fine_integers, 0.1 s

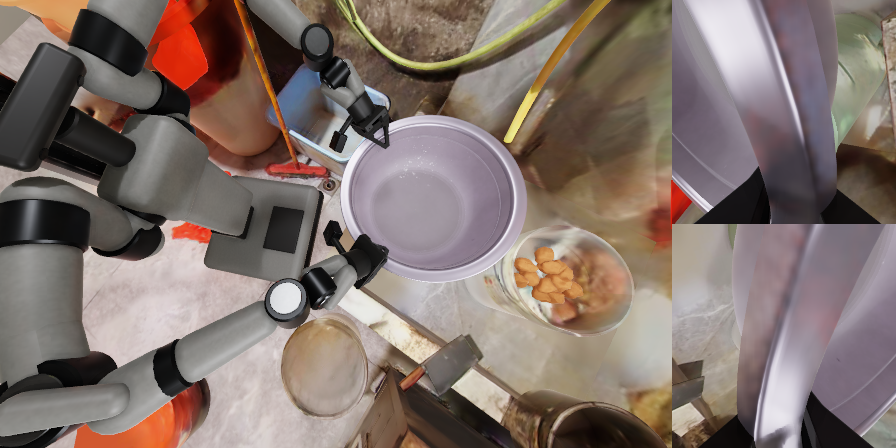R 498 -88 539, 52 39 -76, 39 68 62, 15. L 466 192 537, 58 -28 -76, -51 60 -61, 15. Camera 465 -149 1063, -16 21 -97, 98 17 -12
49809,-8759,53857,7841,25028,7878,1544,46633,19202,53686,-10045,23866,-7156,1464

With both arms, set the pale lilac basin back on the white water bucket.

50962,-7932,53766,7843,25162,7903,0,47713,20139,53612,-10154,23918,-7104,0
